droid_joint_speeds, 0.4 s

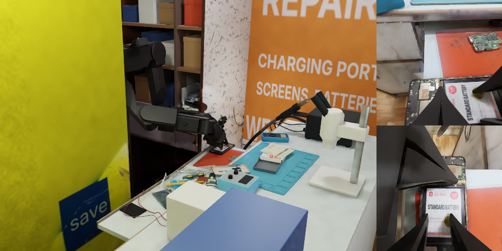R joints -53 -2 56 -40 -28 56 39, 500 109 22, -2 57 -82, 100 3 0, 29. L joints 10 -1 -6 89 2 2 -43, 512 166 24, 82 -6 -57, -6 -100 1, 0. Camera 1391 -1458 789, -53 77 -34, 82 57 0

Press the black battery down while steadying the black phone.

[0.00, 0.00, 0.03, 0.04, 0.02, 0.00, -0.02, 0.71, -0.02, 0.00, -0.02, -0.01, -0.02, 0.03, 0.05, 1.00]
